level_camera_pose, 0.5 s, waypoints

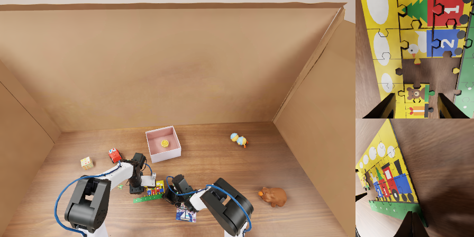R -81 895 301, -70 68 22, 64 73 -23, 2. L -218 889 334, 0 100 -1, 16 -1 -99, 39. Camera 909, -1 72 70, 100 1 0
R480724325430568522564573477002 L446722334500600499516499401039

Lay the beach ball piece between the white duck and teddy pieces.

R480724325432570523565572476003 L446721334500600500516500401036
